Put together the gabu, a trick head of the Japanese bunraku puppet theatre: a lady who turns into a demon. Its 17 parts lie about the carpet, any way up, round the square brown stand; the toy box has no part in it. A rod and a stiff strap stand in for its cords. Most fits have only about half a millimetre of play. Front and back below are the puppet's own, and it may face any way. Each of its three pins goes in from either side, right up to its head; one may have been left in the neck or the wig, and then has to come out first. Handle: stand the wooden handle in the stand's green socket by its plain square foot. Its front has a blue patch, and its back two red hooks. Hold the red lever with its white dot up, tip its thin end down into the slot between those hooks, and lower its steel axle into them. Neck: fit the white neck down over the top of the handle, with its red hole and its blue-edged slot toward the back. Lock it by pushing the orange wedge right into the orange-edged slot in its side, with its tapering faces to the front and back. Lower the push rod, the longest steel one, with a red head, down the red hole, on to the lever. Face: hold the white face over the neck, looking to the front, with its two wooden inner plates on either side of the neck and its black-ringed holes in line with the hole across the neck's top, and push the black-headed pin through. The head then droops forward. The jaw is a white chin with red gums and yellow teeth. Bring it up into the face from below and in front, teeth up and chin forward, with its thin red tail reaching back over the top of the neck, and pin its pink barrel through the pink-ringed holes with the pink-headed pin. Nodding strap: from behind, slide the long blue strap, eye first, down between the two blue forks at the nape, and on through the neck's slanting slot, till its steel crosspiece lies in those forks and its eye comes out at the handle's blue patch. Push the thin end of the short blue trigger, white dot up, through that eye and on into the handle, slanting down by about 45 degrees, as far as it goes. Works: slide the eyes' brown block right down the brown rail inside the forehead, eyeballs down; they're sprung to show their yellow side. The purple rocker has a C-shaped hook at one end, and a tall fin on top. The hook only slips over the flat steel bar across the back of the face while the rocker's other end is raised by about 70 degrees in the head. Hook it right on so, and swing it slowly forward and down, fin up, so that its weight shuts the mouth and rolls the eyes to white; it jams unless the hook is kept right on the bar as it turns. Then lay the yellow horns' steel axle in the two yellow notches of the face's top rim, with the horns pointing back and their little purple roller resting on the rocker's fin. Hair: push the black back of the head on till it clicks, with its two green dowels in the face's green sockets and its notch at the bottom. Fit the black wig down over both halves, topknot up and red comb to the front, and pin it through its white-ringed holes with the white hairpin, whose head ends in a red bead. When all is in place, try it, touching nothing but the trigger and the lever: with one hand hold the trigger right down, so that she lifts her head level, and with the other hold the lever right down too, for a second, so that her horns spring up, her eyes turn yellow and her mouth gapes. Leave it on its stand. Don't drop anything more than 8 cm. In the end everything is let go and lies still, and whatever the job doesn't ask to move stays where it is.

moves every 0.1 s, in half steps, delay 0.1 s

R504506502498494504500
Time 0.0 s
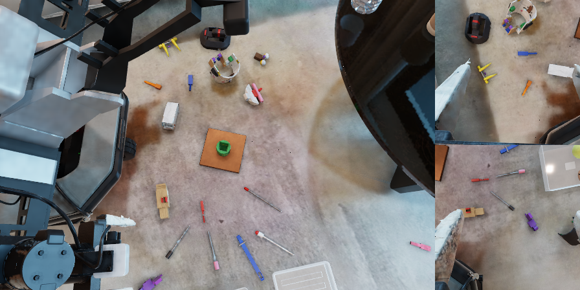C570 R463643249560580504507499400101 L461640411558581503502502400101

R506514506498490510500 L504498502
R514530512494478520460 L502498502
R524540516492466526460
R528562524490456534464
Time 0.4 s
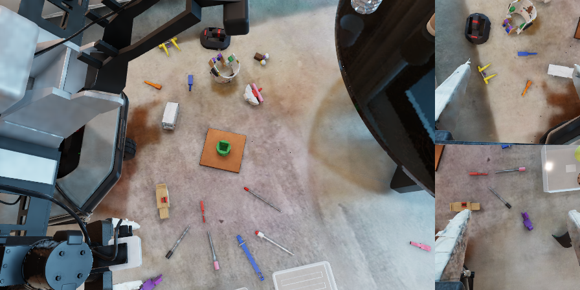C570 R467647250552585507522495403068 L461640411558581503502502400101

R532576536488448536483 L502498502
R528594542484446536494
R525604558488438534500
R511618560486436532500
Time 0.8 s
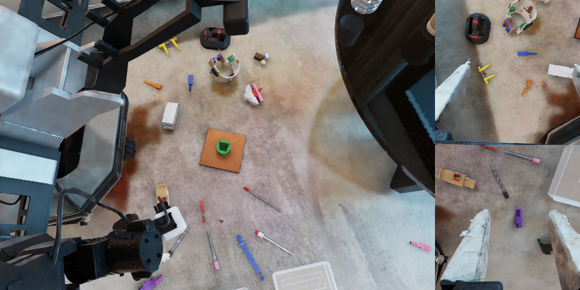C570 R474663258528595513560493421052 L461640411558581503502502400101

R507628562484436526500
R487632568486438522500
R475632570488440520500
R459628566488440516500
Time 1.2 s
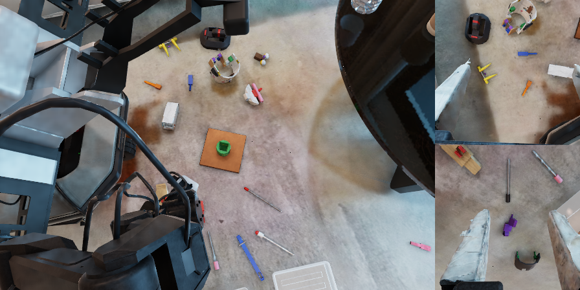C570 R474688270509599510590496456052 L461640411558581503502502400101

R455626565488440512500
R439624561488442510500
R433622557490444506500
R431614547492450504500
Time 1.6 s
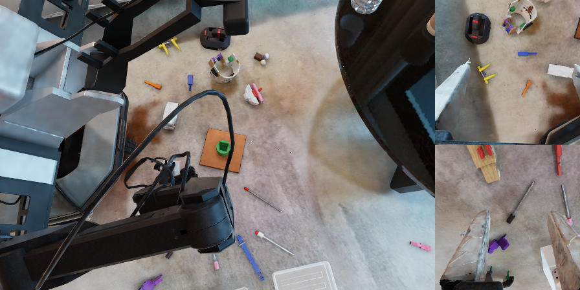C570 R465712282502600503600498498052 L461640411558581503502502400101

R436608537492458502500
R460588518494478502500
R482572506
R498548498
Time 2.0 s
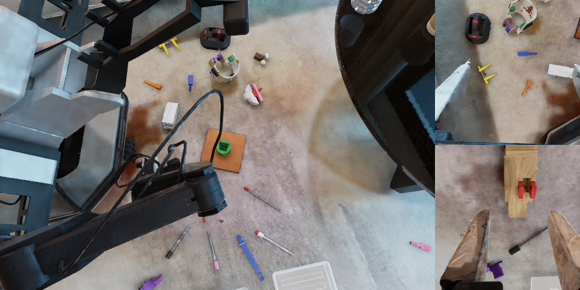C570 R456729287501600499598500517052 L461640411558581503502502400101

R500534492
R498520496
R498514496
R500506498
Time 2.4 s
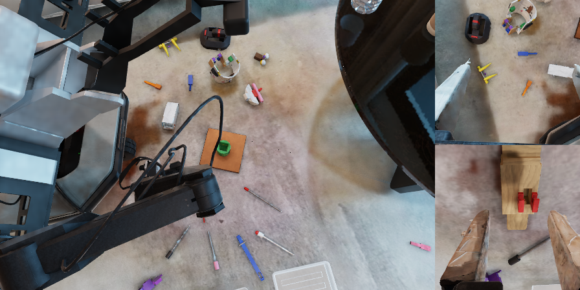C570 R457734286501600499599499517052 L461640411558581503502502400101

R498504496
R498504496
R496502496
R498502496
R498502496
hold
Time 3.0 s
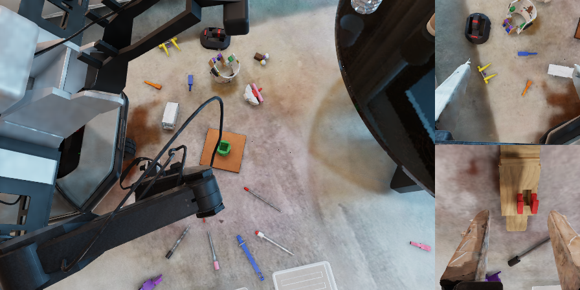C570 R457734286501600499599499516052 L461640411558581503502502400101

hold
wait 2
R502514498502498502500
R506526496
R506538494
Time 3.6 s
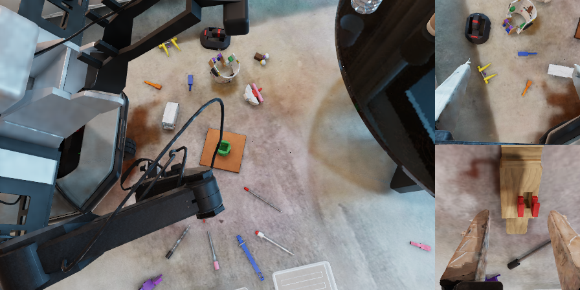C570 R457736286500600500599499517052 L461640411558581503502502400101

R502542496
R498532500
R498522498
R502512500
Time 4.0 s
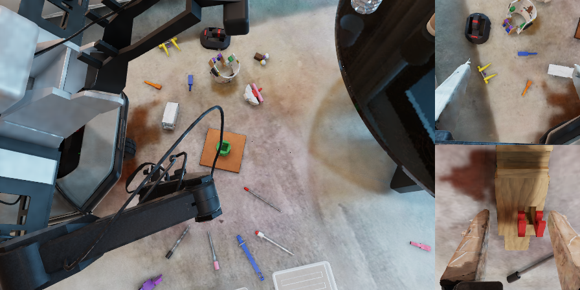C570 R458743285500600500599500517052 L461640411558581503502502400101

R502510500
R500504500500500500460
R498502500500500500460
R500500500500500500464
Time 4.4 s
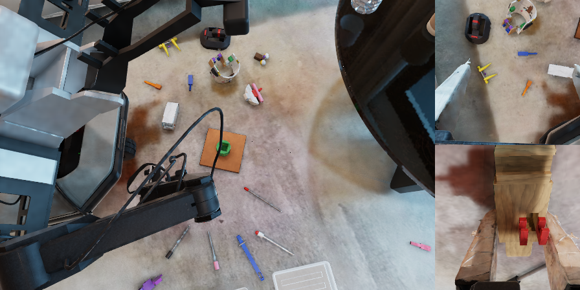C570 R458744285500600500599500517036 L461640411558581503502502400101

R498500500500500502466
R500500500500500502466
R500500500500500500466
hold
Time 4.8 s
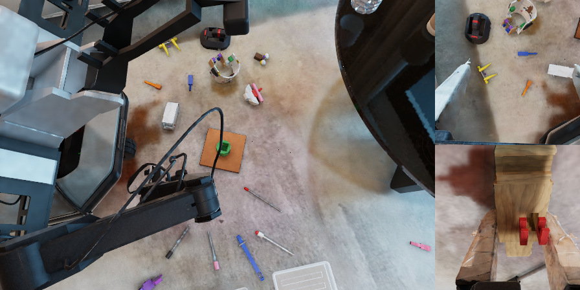C570 R458744285500600500599500517036 L461640411558581503502502400101

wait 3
R500486500
R500470502
R512458526514506498490
R531452556530512496490
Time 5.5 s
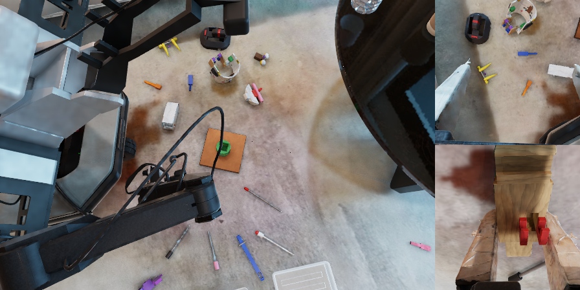C570 R458740286500600503599500516036 L461640411558581503502502400101

R555464581546520491490
R571476593556528491490
R581480593558528489490
R591480589558528487490
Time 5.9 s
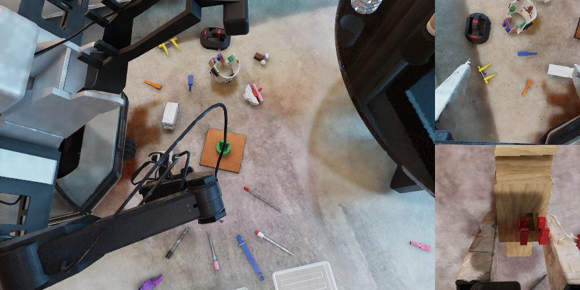C570 R468734305506592539600494498036 L461640411558581503502502400101

R597474585560528489490
R601468579562524489490
R599462569562520489490
R599458563564518487490
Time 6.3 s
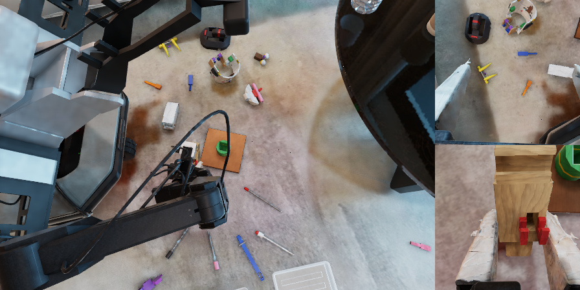C570 R485728320519569570598494479036 L461640411558581503502502400101

R595450555564512487490
R587448549564506487490
R572450537562498487490
R560452531560492485490
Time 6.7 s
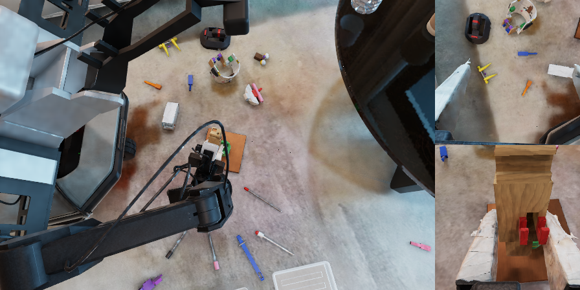C570 R503716332527522594596502472036 L461640411558581503502502400101

R536486518542492490490
R518514510524494490490
R506532506510496496490
R504538502
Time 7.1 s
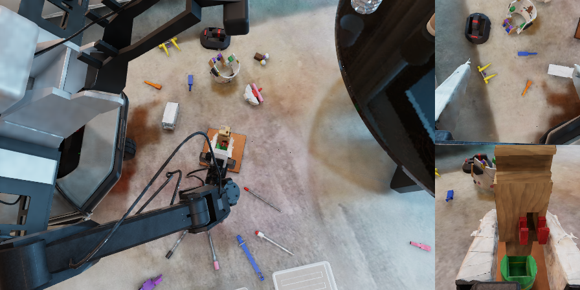C570 R507717335522501597597503478036 L461640411558581503502502400101

R504528502
R506516502
R506506500
R504502500
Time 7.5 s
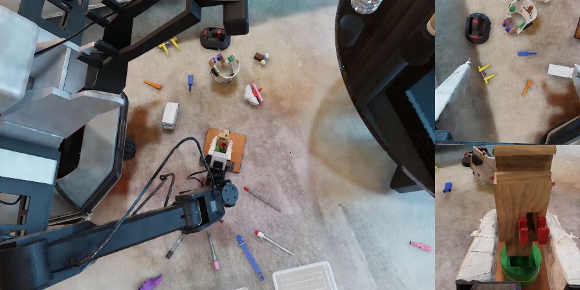C570 R507722335522501597597503478036 L461640411558581503502502400101

R504500500
R504498500
R504496500
R504496500
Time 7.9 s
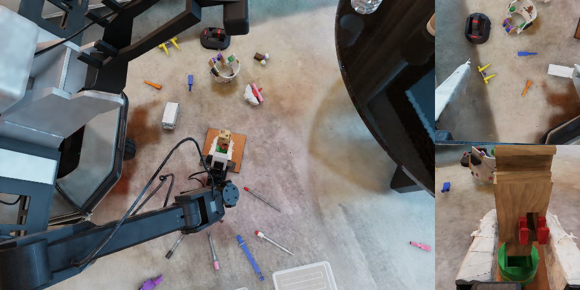C570 R507722335522501597597503478036 L461640411558581503502502400101

R504496500
hold
R502502498
R500506494500500498490
R500508494
R498512496
R498508500
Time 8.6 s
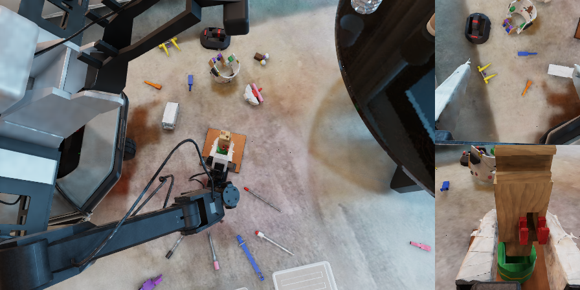C570 R507723334522500597597502478036 L461640411558581503502502400101

R500506500
hold
hold
hold
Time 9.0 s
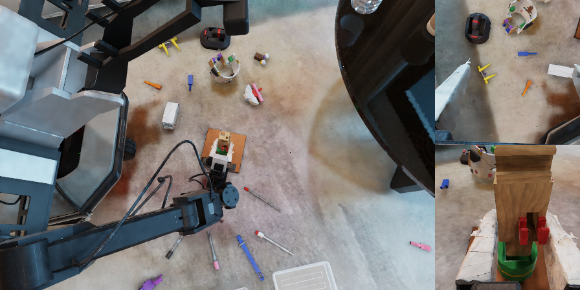C570 R507724334522500597597501478036 L461640411558581503502502400101

hold
hold
R500498500
hold
hold
R498500500
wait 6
R500504500
R502506500
R500506498
R500504498
R500502500
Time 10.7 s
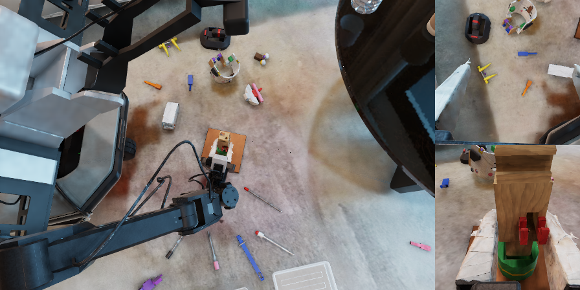C570 R507725334522500597597502478036 L461640411558581503502502400101

R500502506
R502502506
R502504504
R504504500
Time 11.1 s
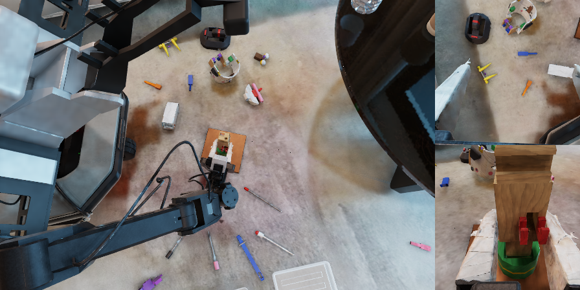C570 R507725334522500597597502478036 L461640411558581503502502400101

R504504498
R502504498
R500504500
hold
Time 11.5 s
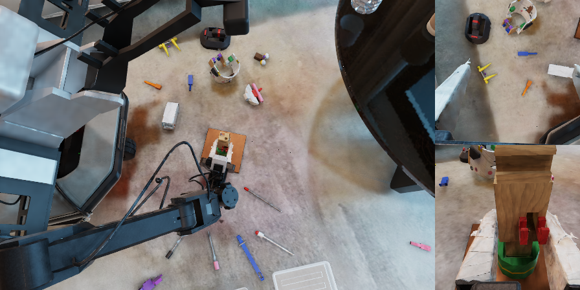C570 R507726334522500597597501478036 L461640411558581503502502400101

hold
hold
hold
R502508500
R500514500
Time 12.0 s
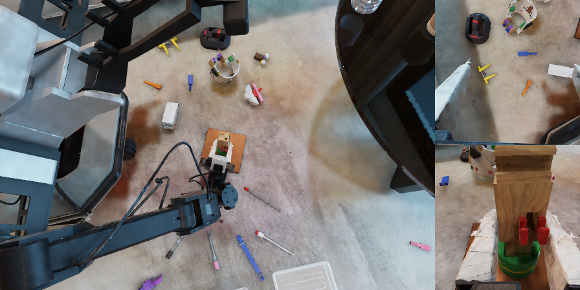C570 R507726334521499598598501479036 L461640411558581503502502400101

R500524500
R500534500
R498534500
R498520500
